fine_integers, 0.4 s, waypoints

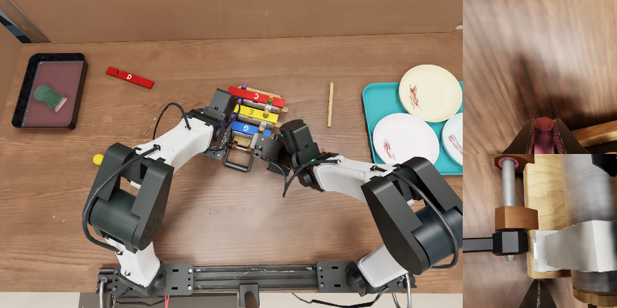R 338 -52 16, 45 41 -79, 88 -36 31, 0. L 367 89 24, 25 -4 -97, 92 -31 25, 14. Camera 63 38 795, 33 2 -95, -2 -100 -3
33838,-5172,1634,-23349,-17416,-9896,0,36662,8934,2398,23886,17267,2633,1351

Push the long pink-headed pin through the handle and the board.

33821,-5168,1636,-23344,-17412,-9896,0,36588,8048,2395,23807,17138,2093,1044
